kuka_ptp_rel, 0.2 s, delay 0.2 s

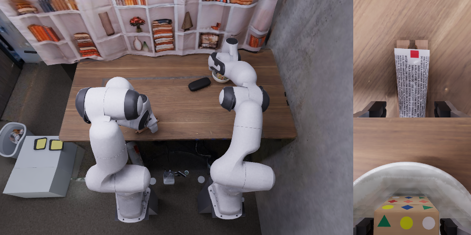R joints -10 63 6 -62 -7 126 42, 768 -325 60, 2 0 -100, 0 -100 0, 70. L joints -3 22 -4 -152 11 174 83, 403 185 35, 1 -1 -100, -82 -57 -1, 50. Camera -190 27 1239, 46 -2 -89, -3 -100 1

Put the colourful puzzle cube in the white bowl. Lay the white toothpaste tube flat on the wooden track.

R: PTP_REL {A1 0.12, A2 -2.07, A3 -0.11, A4 0.01, A5 0.16, A6 -2.21, A7 0.03}
R: GRIP(70.2)
L: PTP_REL {A1 0.80, A2 -4.72, A3 -1.55, A4 -0.56, A5 -3.61, A6 -4.05, A7 2.73}
